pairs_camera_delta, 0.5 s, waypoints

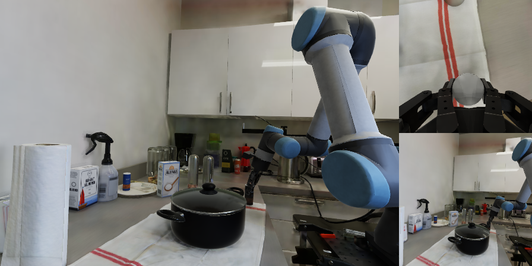R 230 258 880, -32 93 16, 50 2 86, 37. Camera 320, 4 -100 0

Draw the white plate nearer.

position x=+0 y=+3 z=-1 rotation rx=-0.2 ry=+0.0 rz=+0.0 grip=+26
